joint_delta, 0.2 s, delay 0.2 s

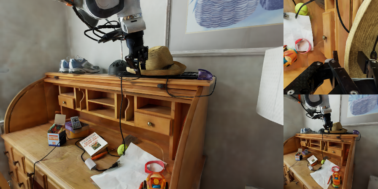R joints -24 22 -1 -75 17 116 54, 714 -272 455, 41 9 -91, 91 6 41, 39. Camera 234 -659 470, 77 61 -19, 62 -78 1

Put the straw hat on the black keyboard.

R495474493517500455502540
